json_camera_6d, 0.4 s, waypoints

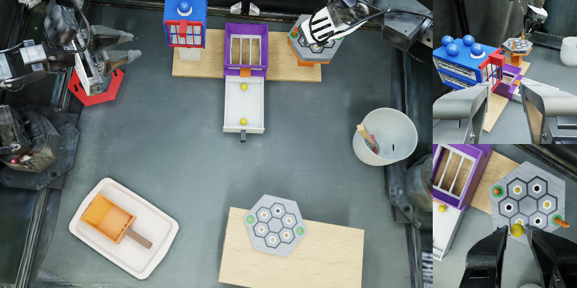R 227 -235 860, -15 -1 99, 91 -41 13, 17. L -160 -186 731, 87 -30 39, 42 87 -26, 29. Camera 916, 1 -30 -96
{"right": {"position": [0.227, -0.235, 0.860], "rotation": [-0.399, -0.914, -0.071, 0.905, -0.405, 0.129], "gripper": 0.017}, "left": {"position": [-0.160, -0.186, 0.731], "rotation": [0.258, -0.392, -0.883, 0.418, 0.869, -0.263], "gripper": 0.029}}

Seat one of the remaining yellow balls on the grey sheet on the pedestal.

{"right": {"position": [0.233, -0.238, 0.866], "rotation": [-0.394, -0.916, -0.081, 0.905, -0.401, 0.138], "gripper": 0.011}, "left": {"position": [-0.160, -0.186, 0.731], "rotation": [0.258, -0.392, -0.883, 0.417, 0.870, -0.264], "gripper": 0.030}}
